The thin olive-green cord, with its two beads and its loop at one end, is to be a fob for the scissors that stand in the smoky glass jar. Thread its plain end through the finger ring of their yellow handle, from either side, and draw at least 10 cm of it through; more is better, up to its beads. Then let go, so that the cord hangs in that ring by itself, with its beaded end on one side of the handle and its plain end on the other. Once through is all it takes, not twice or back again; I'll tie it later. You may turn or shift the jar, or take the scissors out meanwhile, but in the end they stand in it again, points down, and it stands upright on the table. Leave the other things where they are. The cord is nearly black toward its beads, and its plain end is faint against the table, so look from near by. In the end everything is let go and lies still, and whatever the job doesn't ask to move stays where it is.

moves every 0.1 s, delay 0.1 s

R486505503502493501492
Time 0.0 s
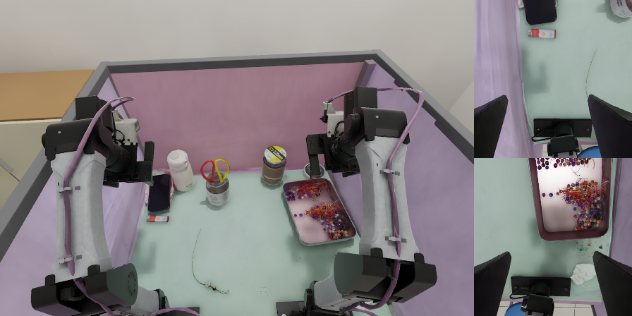C548 R558627350496588547600501507087 L431626344497588547600501505087

R472511506503486502492
R470509505504485503495
R465505504506483504492
R461503505508480505492
R464502503507482504495
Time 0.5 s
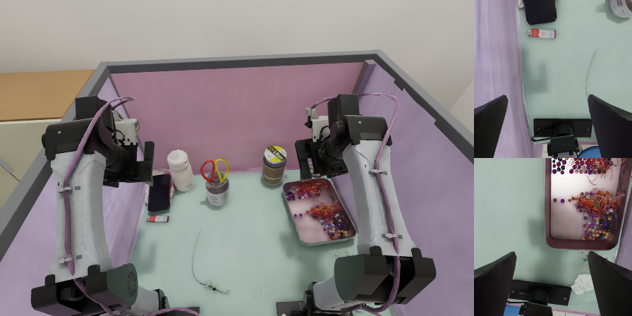C548 R550633353488588547598502521074 L431626344497588547600501505087

R463504503506481505492
R460506505507479505492
R465504503506482505500
R463504501505480505492
R459504503507479505492
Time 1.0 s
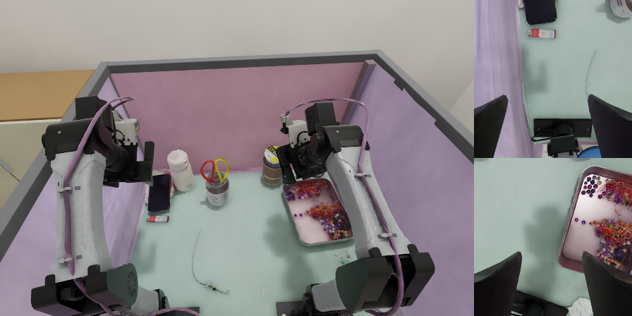C548 R537639355474585547591505542062 L431626344497588547600501505087

R463502503506481505495
R463504501505480505492
R460506504506479506492
R464507503505481505495
R462510503504480505492
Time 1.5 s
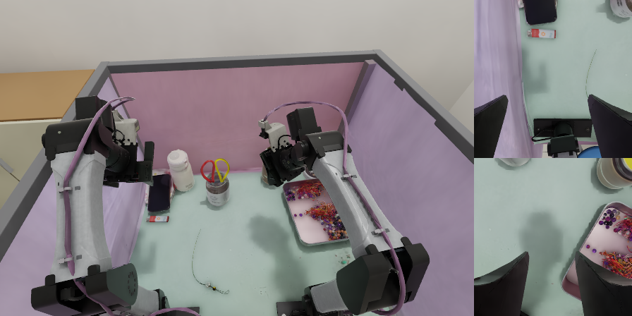C548 R524642358460580545579505562049 L431626344497588547600501505087

R459512505504478505492
R463511503502481505500
R462513502502480505492
R459512505504478505492
R463510503503480505495
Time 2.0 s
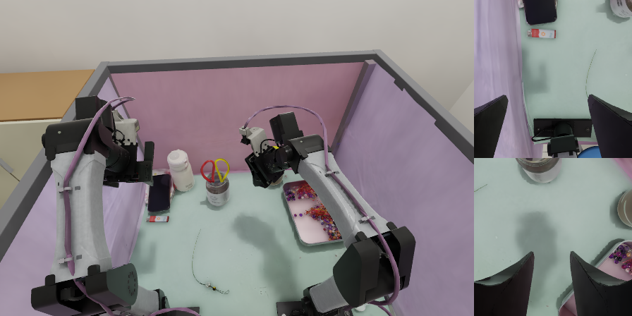C548 R511647360447576539563504577035 L431626344497588547600501505087

R462512502503479505492
R459512503504478505492
R463510501503480505500
R462512501503479505492
R460510505505477506492
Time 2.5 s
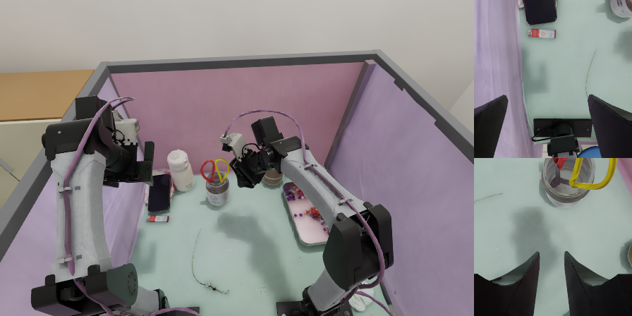C548 R498653363437573528544503590024 L431626344497588547600501505087

R465506503505480506495
R467504505504483506500
R469498507505486507500
R469498508505487507500
R475496506504489506500
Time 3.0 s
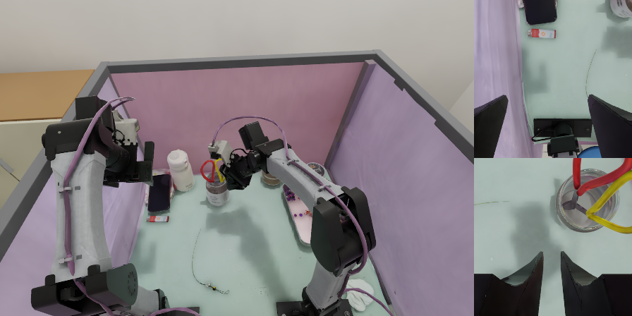C548 R488660364431571516526503596018 L431626344497588547600501505087

R478494506503491506500
R479491507504491506500
R479492506504492506500
R480493505504492506500
R481493505503492505500
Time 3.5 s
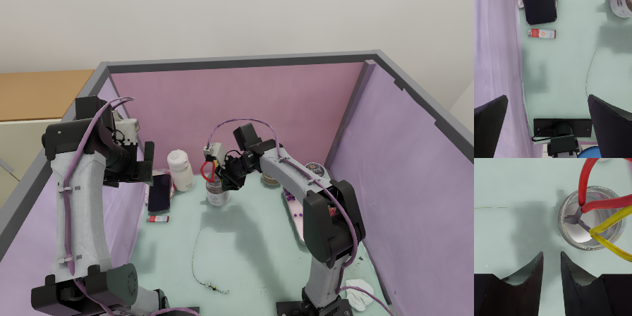C548 R484664365429570512520504598018 L431626344497588547600501505087

R481493505503493505500
R481493505503493505500
R483492504503493505500
R485490504503494505500
R486488504503495505500
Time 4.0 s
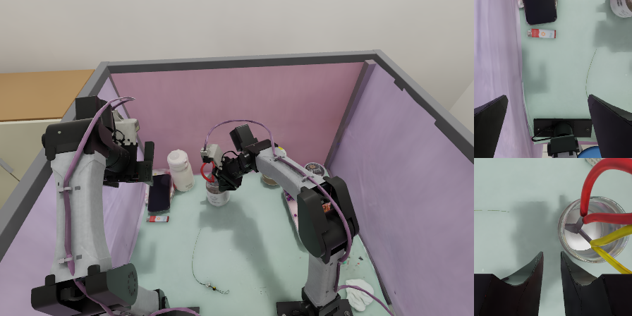C548 R481666366428569509516504599018 L431626344497588547600501505087

R487487503503496505500
R488488503503496505500
R488488502503496505500
R490490502502497504500
R494494501501498503500
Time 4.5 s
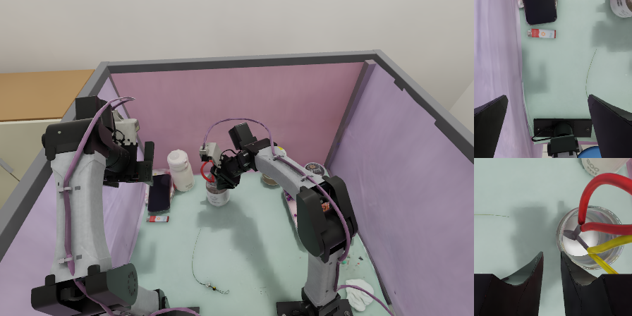C548 R479664367426567508513502599018 L431626344497588547600501505087

R497498501
hold
hold
hold
hold
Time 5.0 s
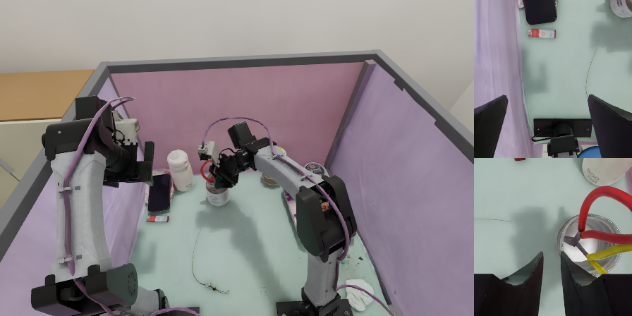C548 R478663367424565507512502599018 L431626344497588547600501505087

hold
R495506505
R489512510
R491511508
R494513505
R496512504
R497508503
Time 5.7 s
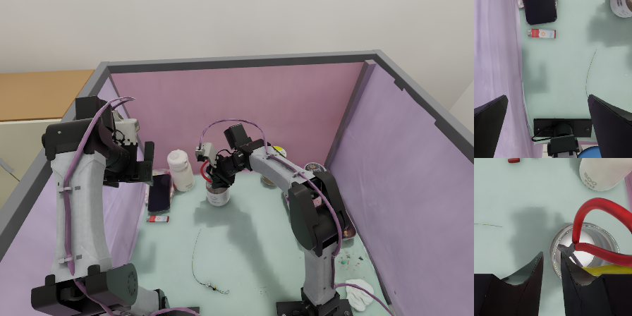C548 R475667370424565507510501599018 L431626344497588547600501505087

R500512499
R501515498498502498500
R503518497497502498500
R504519494496502497500
R505519492495502496494
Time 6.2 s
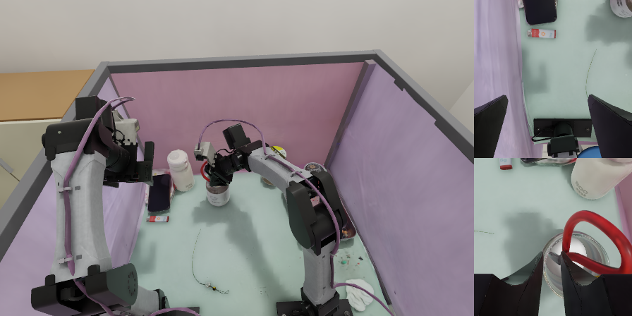C548 R473667372423563509510497599018 L431626344497588547600501505087

R505517492495502496494
R506517493495502496500
R507517494495502496500
R507517494495502496500
R507516494495502497500
R507516494495502497487
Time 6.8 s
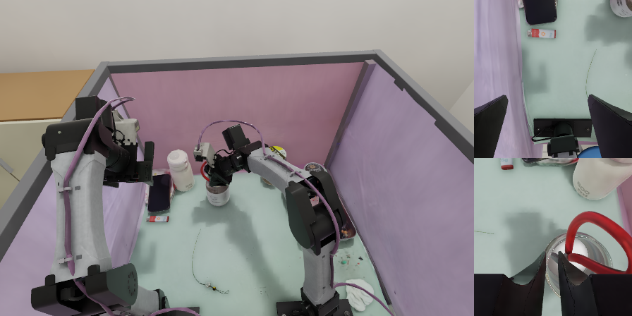C548 R472667372422563509509498600012 L431626344497588547600501505087

R507516494495502496487
R508516497496503495500
R508516498497503495500
R508516498497503495500
R509516498497503495500
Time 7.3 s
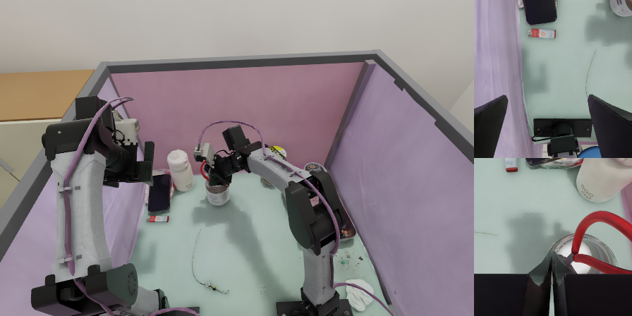C548 R472667371421561507508499600000 L431626344497588547600501505087

R509510498497503495500
R509505498497503495500
R508504498497503495500
R508504500498503495500
R507504501498503496500
R507504501499503496500
R507504501499503496500
R507504501499503496500
R506503501499503496500
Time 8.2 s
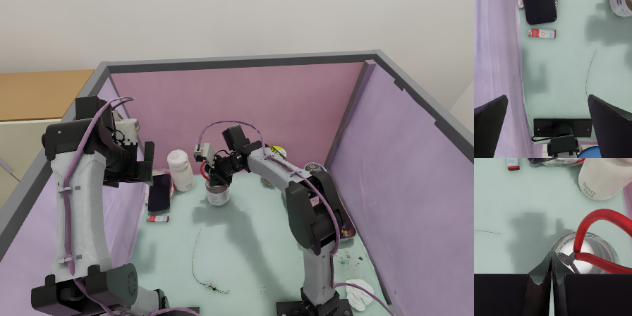C548 R472667370422562506508501600000 L431626344497588547600501505087

R505503501499503497500
R504503502500503498500
R504503502500502498500
R504503501500502498500
R503499500500502498514
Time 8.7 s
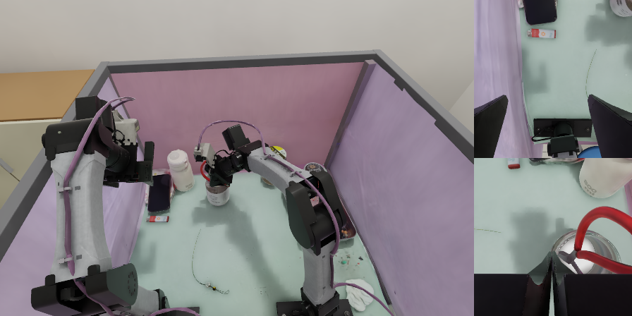C548 R473667370423563506509501600000 L431626344497588547600501505087

R503494499500502498510
R503494500500502498530
R503495503502502499522
R502495503502501500513
R498492502502500502500
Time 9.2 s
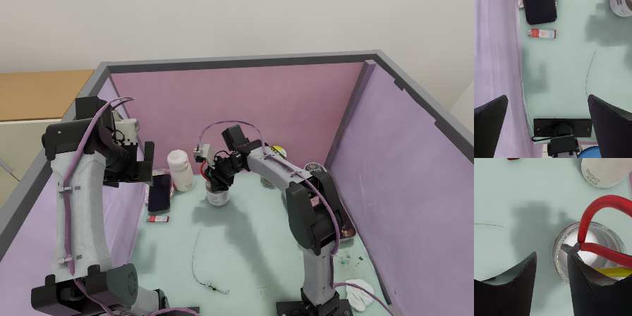C548 R474668369426567507512503599032 L431626344497588547600501505087

R497491501502499503500
R496491500502499504500
R496495500501498504500
R496499499501498503500
R497503497500498503500
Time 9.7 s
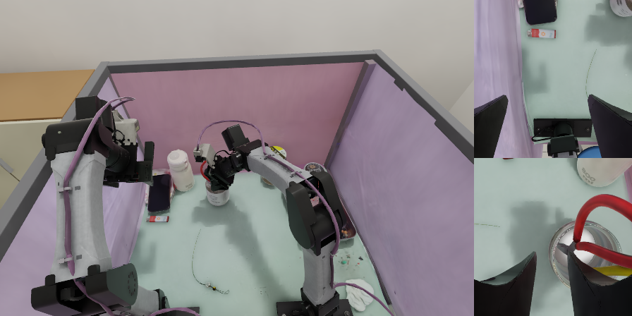C548 R475668370427567508513501599032 L431626344497588547600501505087

R497506497
R498507496
R498507497
R498506497
R498504497
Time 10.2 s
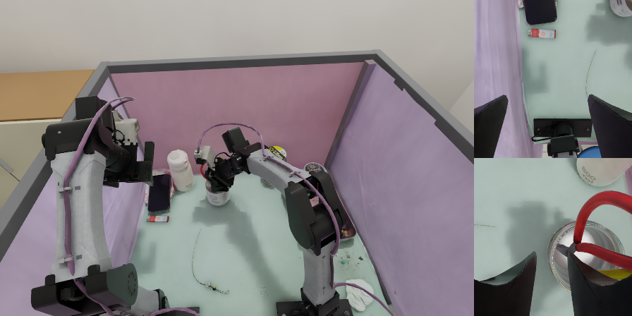C548 R474671370426567509513501599032 L431626344497588547600501505087

R497503497
R497502497
R498502497
R498502496
R498502496
R498502497
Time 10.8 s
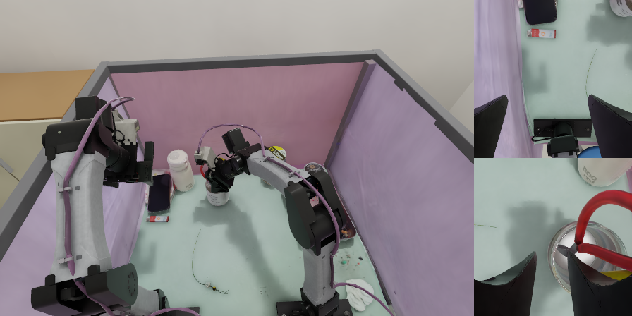C548 R474671370426566508512501599032 L431626344497588547600501505087

hold
hold
hold
hold
hold
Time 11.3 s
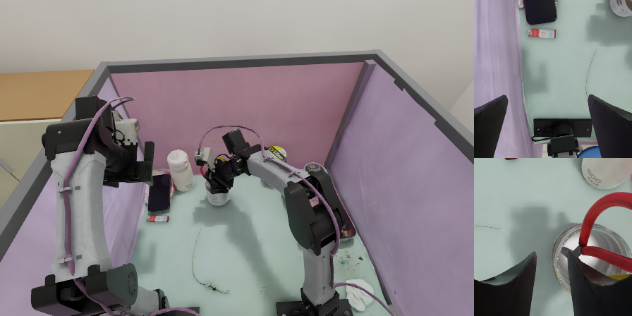C548 R474671369425565507511502599032 L431626344497588547600501505087

R500501502501500499487
R500501504501500500487
R500501504500501500473
R500501503500501499480
R500502501500500499492
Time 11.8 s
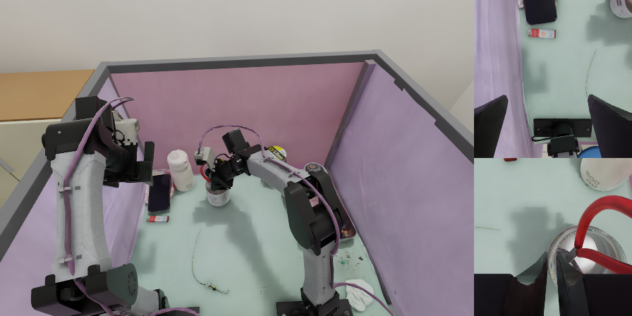C548 R473671370424565507511502599009 L431626344497588547600501505087

R501502503501500499492
R501502503500500499492
R501496502
R500489502
R500489503
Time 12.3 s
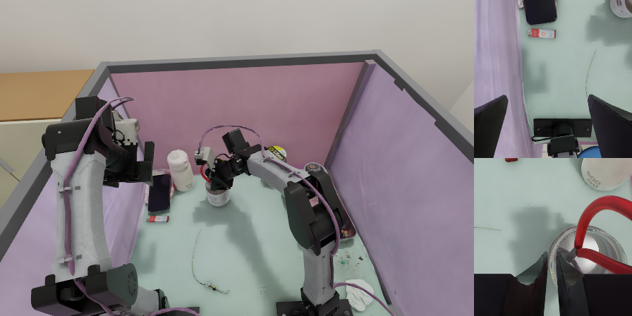C548 R473671369424565506511503599008 L431626344497588547600501505087

R499489505
R498489506504500500492
R498489506504500500492
R499489507504500500492
R500489507504500500492
R499489507504500501492
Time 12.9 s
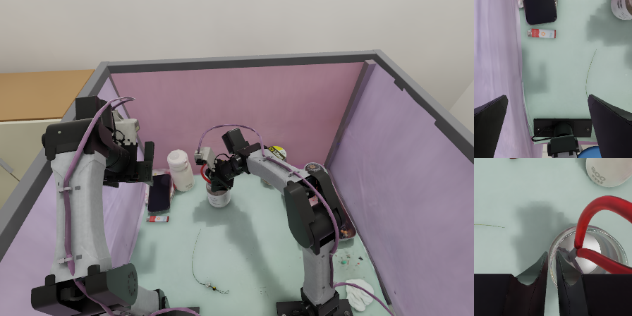C548 R474671368425566505511505599008 L431626344497588547600501505087

R498489506504500501492
R498490505504500501492
R498491504503500502492
R498493502
R498493501
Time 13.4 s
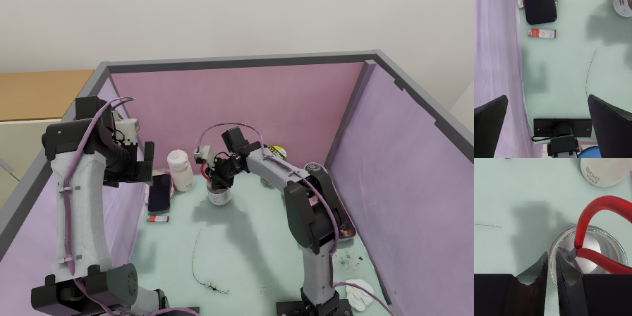C548 R474670370426567507512503599008 L431626344497588547600501505087

R498493501
R498494500
R498494500
R499495499
R499495499
R499495499
R499496499
R499496499
R499496499
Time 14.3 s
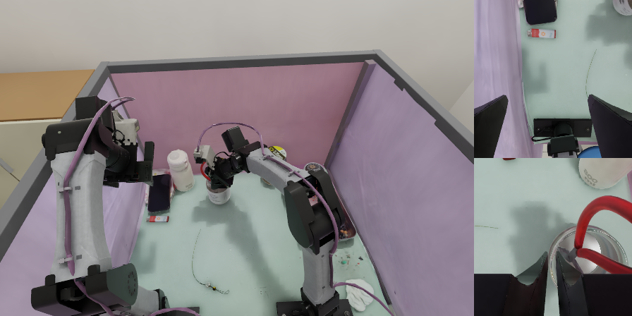C548 R474670370425566507512502599008 L431626344497588547600501505087

R500496499
R500496499
R500497499
R500497500
R500497500
R500498499
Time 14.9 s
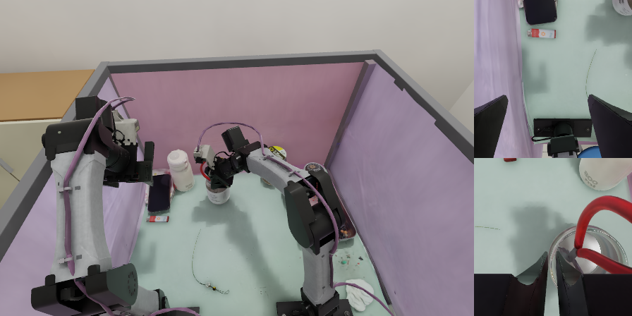C548 R473670370425566507511502599008 L431626344497588547600501505087

hold
hold
hold
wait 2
R505501494499508499492
R509501488500516499492
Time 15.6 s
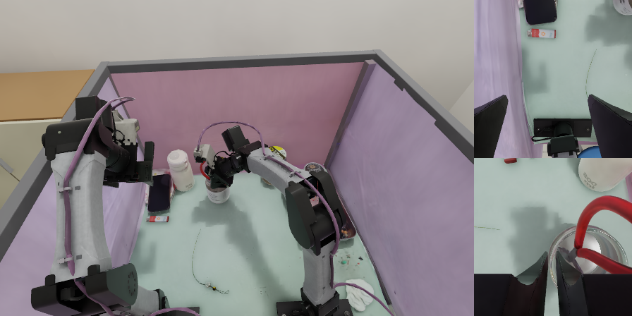C548 R473668370424565508512501599008 L431626344497588547600501505087

R515503480498522498492
R517509475495526497492
R517516476493528496492
R520520478492530495492
R521521480493531494492
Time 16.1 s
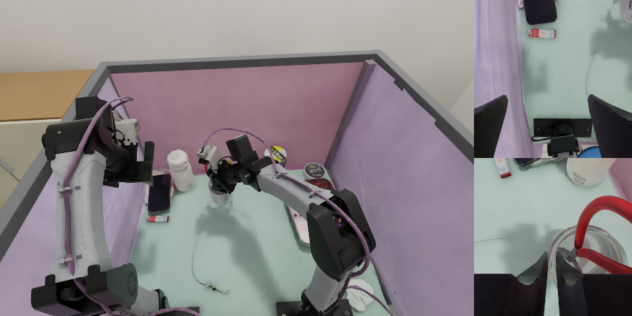C548 R476663364426561529535499593008 L431626344497588547600501505087

R522519483494532494492
R522518485496532495492
R524517486497533495492
R521519492497526494492
R521519494497525494492
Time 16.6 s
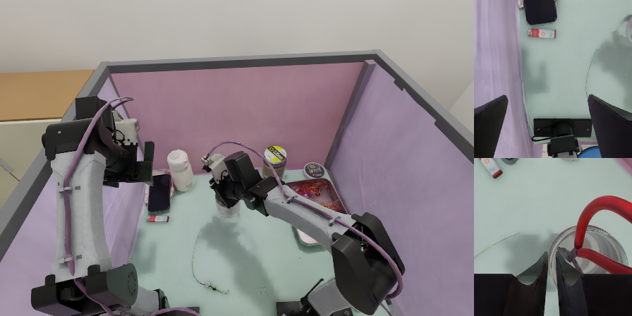C548 R481663355438562548562503578008 L431626344497588547600501505087

R521520496498525494492
R520521494498523494492
R518522497498518494492
R516524500499513493492
R515525501499510493492
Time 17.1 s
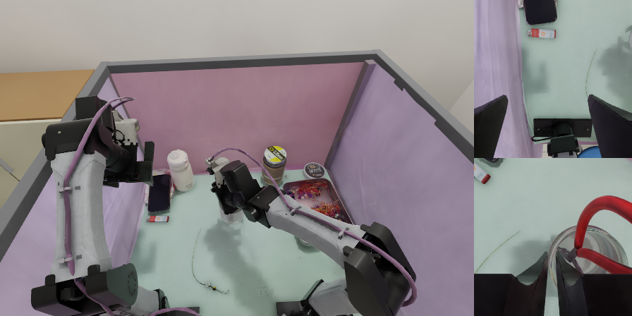C548 R483664352448563558576505564008 L431626344497588547600501505087

R513526500499507493492
R512526500500506493492
R512527500500506493492
R512525500499505492492
R512522500499505492492
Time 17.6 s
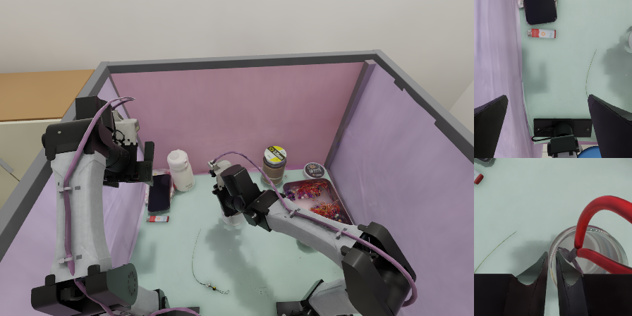C548 R484666352449562560578505562008 L431626344497588547600501505087

R511520501499505493492
R511520501499505493492
R511521500499505493492
R511520500499505492492
R510518501499504493492
R507513502499503495492
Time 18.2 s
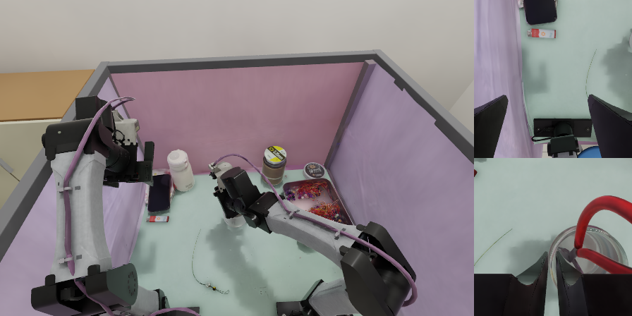C548 R486668352452563560580503560008 L431626344497588547600501505087

R505512501499502496492
R503510500499501497492
R501506500
hold
hold
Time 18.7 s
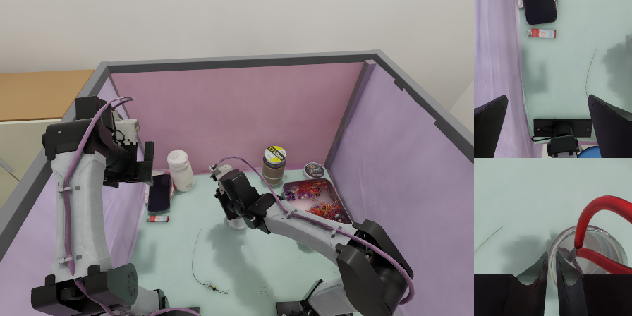C548 R487671352456565561581500558008 L431626344497588547600501505087

hold
hold
R500503499
R500504499
R500505499499500499519 L507513499503502500490
R501505499499500499519 L513527498505504499490
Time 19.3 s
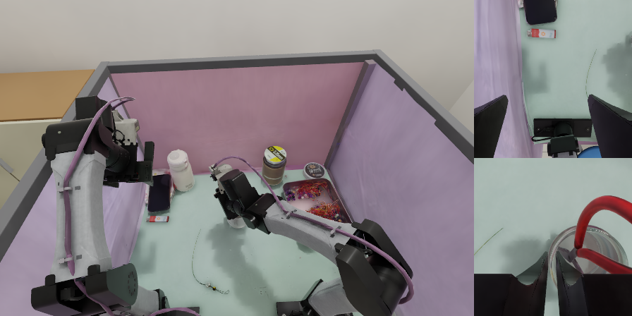C548 R487671352456565562581500558009 L430627345497588548600501505085

R501505499499500499515 L519534492506505499495
R501505497 L517522490506504498500
R501500495 L518521491507504498491
R501495494 L520526495508505498491
R501488494 L523534493507506497494
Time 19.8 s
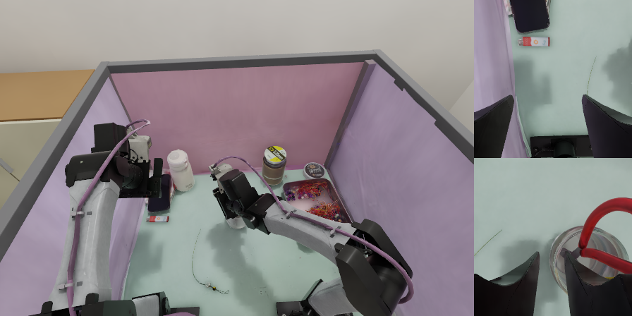C548 R487671352457565562582499558026 L435640344499584554600501499071

R499484498 L518525493505505497500
R499477497500499503500 L518524493506505497491
R500472495501499504500 L521527495508505497491
R500468494501499505500 L524533492507506496495
R497470496502499506500 L518525493505504497500
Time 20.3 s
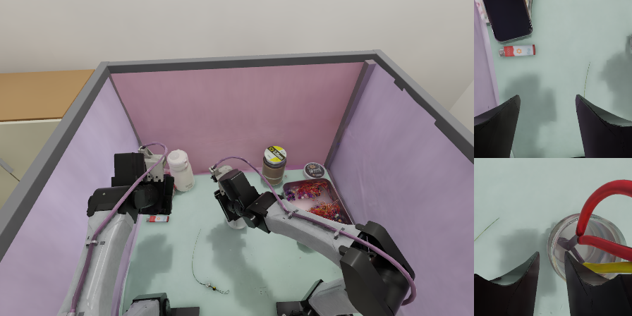C548 R489670350459569560582498558026 L442654342504578562600501492060

R502473489500500507500 L518525494505504497490
R508476480497500508500 L519528496507505497490
R512476474495501510500 L521534493507506497495
R509482478495501509500 L516526493505504498500
R513490478493501508500 L516526494505504498491
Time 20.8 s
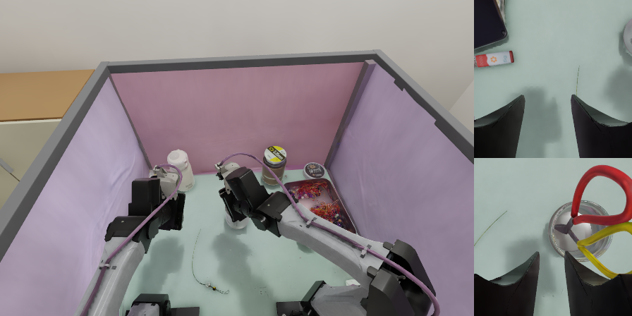C548 R493662345457566561582502557026 L450668341511573568599500484050

R517497477491501507500 L517528496507504498491
R522496475490501508500 L518536494506504498494
R516495480492500508500 L513528494504502499500
R518496487490500509500 L512528494505502499491
R524499491487500510500 L513529497508503499491
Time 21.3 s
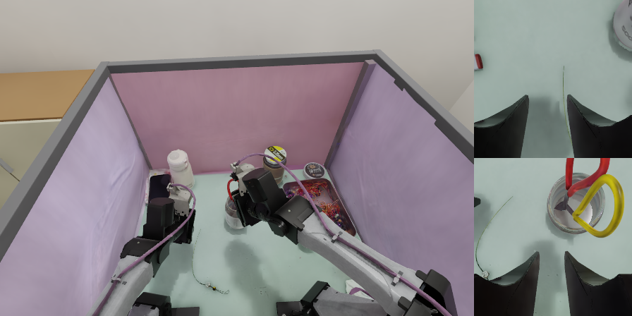C548 R500658339454568558583511554026 L457681339518566573597499477039

R528499493486500511500 L514534494507504499495
R528494496486498514500 L509532493503502500500
R526491498487496515500 L505526495
R521487501490495515500 L502520498
R506484501496493513500 L500513498
